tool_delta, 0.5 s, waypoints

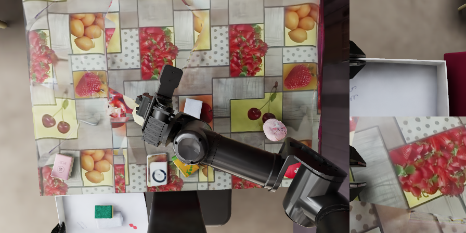R -60 850 -44, -15 97 20, 92 21 -33, 22. L -384 950 -497, -2 91 40, 100 0 4, 3. Camera 875, 1 99 -11, 100 -1 0

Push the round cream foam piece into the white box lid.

R425495492497490504499 L500500500500500500497
